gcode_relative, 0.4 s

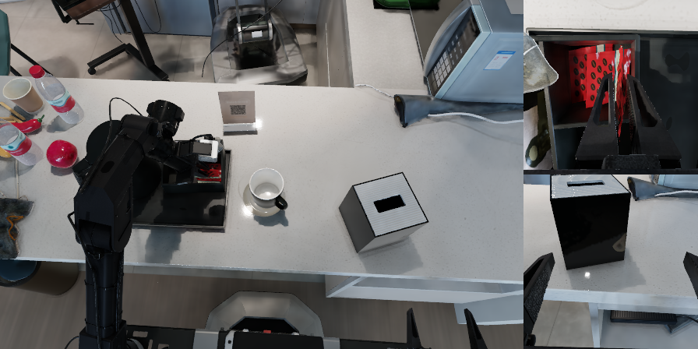R 121 -323 163, 100 5 -4, 5 -100 2, 101. L 433 181 101, 10 -49 -87, -100 -3 -9, 10. Camera 67 18 855, 44 2 -90, 6 -100 0

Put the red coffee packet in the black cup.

T2 G91 G1 X-4.2 Y-14.4 Z48.2 A0.4 B-5.2 C1.3 S0.0
